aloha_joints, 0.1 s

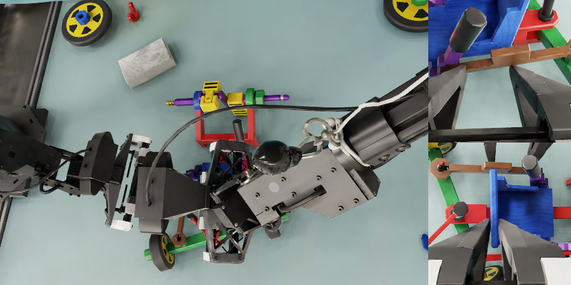R joints 23 8 20 -31 39 39, -114 -23 122, 14 52 -84, 99 0 16, 5. L joints -18 9 53 154 31 -165, -84 60 60, -4 -84 -54, -100 6 -1, 35. Camera -244 -205 707, 34 29 -89, 10 -96 -27
[-0.323, 0.152, 0.928, 2.679, 0.538, -2.885, 0.52, 0.404, 0.140, 0.356, -0.534, 0.679, 0.689, 0.08]

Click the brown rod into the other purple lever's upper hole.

[-0.309, 0.138, 0.920, 2.680, 0.552, -2.890, 0.51, 0.402, 0.140, 0.365, -0.535, 0.676, 0.688, 0.00]
